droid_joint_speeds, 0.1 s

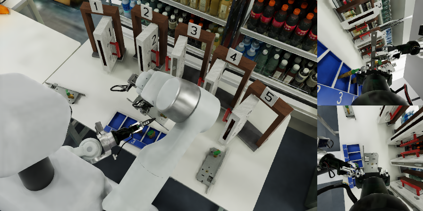R joints -113 -81 64 101 96 -28 -15, 486 -13 144, 20 14 -97, 98 -11 19, 68. L joints 73 -67 9 -108 -77 -12 2, 448 -46 117, 85 -53 0, -21 -34 92, 32. Camera -13 -343 1179, 44 25 -86, 50 -87 0

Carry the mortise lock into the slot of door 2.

[0.00, 0.00, 0.00, 0.00, 0.00, 0.00, 0.00, 0.70, -0.07, -0.06, 0.01, 0.05, 0.00, 0.03, -0.04, 0.65]
